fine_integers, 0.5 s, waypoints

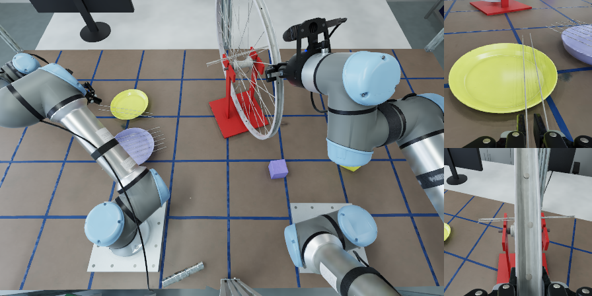R 358 -116 491, 72 26 -64, 35 -94 0, 24. L 595 622 54, -17 -84 -52, -98 20 0, 13. Camera -114 24 942, 46 0 -89, 0 -100 0
35794,-11565,49124,-26784,-4818,-12503,2428,59509,62215,5393,14122,-17224,7919,1261

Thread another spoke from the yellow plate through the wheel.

35774,-11551,49104,-26782,-4831,-12493,18,59564,62212,3399,14120,-17229,7923,1324
